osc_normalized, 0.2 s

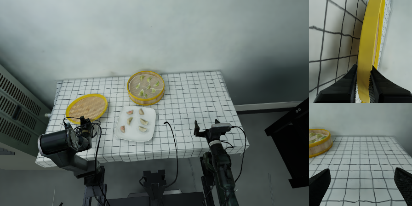R 179 -295 158, 96 -2 -27, -2 -100 1, 99. L 283 363 72, 83 22 -52, 50 13 86, 14. Camera -176 -9 916, 55 -3 -83, -8 -100 -2

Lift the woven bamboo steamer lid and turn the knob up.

[0.000, 0.000, 0.000, 0.000, 0.000, 0.000, -1.00, -0.001, 0.000, 0.010, 0.000, 0.000, 0.000, 1.00]
